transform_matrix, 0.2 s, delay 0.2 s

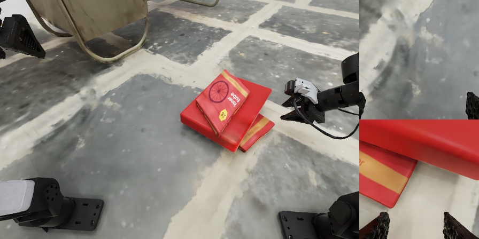R 322 -320 72, 32 47 -82, 93 -32 17, 51. L 271 381 304, 44 2 -90, 2 -100 -1, 94. Camera -17 7 462, 60 6 -80, 6 -100 -3
right matrix: 0.185 0.930 0.318 0.322 0.819 -0.325 0.473 -0.320 0.543 0.173 -0.821 0.072; gripper: 0.051
left matrix: 0.896 0.022 0.444 0.271 0.016 -1.000 0.017 0.381 0.444 -0.009 -0.896 0.304; gripper: 0.094

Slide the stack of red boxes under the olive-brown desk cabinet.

right matrix: 0.245 0.943 0.224 0.300 0.808 -0.326 0.490 -0.310 0.535 0.061 -0.842 0.039; gripper: 0.050
left matrix: 0.896 0.022 0.444 0.271 0.016 -1.000 0.017 0.381 0.444 -0.008 -0.896 0.304
